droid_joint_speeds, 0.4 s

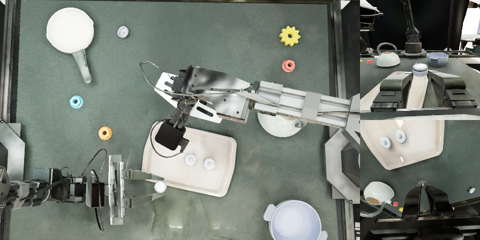R joints -15 25 -8 -1 75 -77, 133 -35 91, 0 -4 -100, 47 88 -4, 3. L joints -16 28 57 -15 -89 2, -55 40 96, 1 -100 8, -100 -1 0, 24. Camera 7 17 856, 11 -3 -99, 0 -100 3

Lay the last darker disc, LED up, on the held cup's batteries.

[0.23, 0.01, -0.15, 0.01, 0.15, -0.05, 1.00, 0.00, 0.00, 0.00, 0.00, 0.00, 0.00, 0.70]
